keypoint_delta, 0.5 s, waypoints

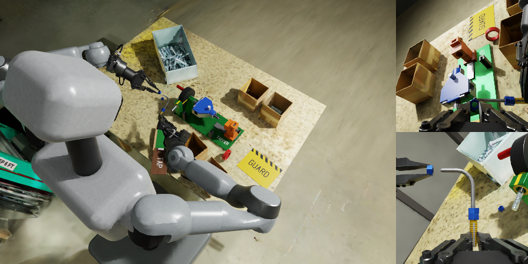R -170 1012 706, -37 31 88, 71 70 5, 10. L -175 915 769, 80 58 -16, -54 56 -63, 14. Camera 1143, 0 85 52, 100 0 0

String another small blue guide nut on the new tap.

R500500499508508501494494500 L518516494507492509493508491
